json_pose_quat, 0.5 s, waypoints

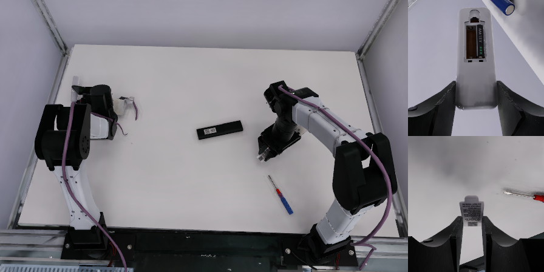R 270 -169 72, 2 1 -100, -80 -60 -2, 24. L 476 449 73, 74 58 -33, -54 22 -81, 46. Camera -163 6 945, 49 1 -87, 2 -100 0
{"right": {"position": [0.270, -0.169, 0.072], "rotation": [0.011, -0.895, 0.446, -0.005], "gripper": 0.024}, "left": {"position": [0.476, 0.449, 0.073], "rotation": [0.567, -0.615, 0.538, -0.105], "gripper": 0.046}}

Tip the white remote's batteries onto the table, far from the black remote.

{"right": {"rotation": [0.011, -0.895, 0.446, -0.004], "gripper": 0.012}, "left": {"position": [0.473, 0.448, 0.071], "rotation": [0.556, -0.613, 0.553, -0.096], "gripper": 0.031}}
